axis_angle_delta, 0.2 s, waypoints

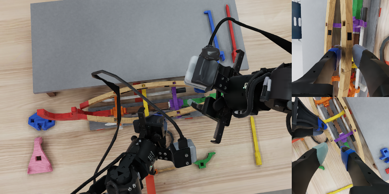R 284 -97 211, 24 52 -82, 90 -43 0, 22. L 271 -37 111, 68 -45 -57, -66 -6 -75, 16. Camera 130 14 824, 26 -3 -97, -12 -99 0

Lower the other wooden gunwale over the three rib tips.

right position: 0.0 0.0 0.0; gripper: 2.2
left position: -0.2 -0.3 -0.1; rotation: -0.30 -0.22 -0.93 0.6; gripper: 0.2
